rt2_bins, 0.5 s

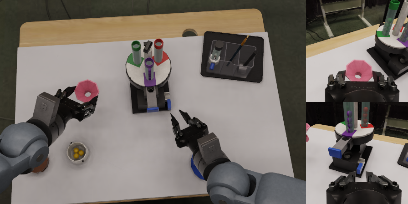R 497 -44 66, 76 30 -57, 37 -93 0, 24. L 563 201 111, 63 -34 -70, -48 -88 0, 64. Camera 175 44 1147, 32 -2 -95, -7 -100 0

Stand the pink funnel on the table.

0 128 128 128 128 128 128 194 125 134 102 128 128 128 198
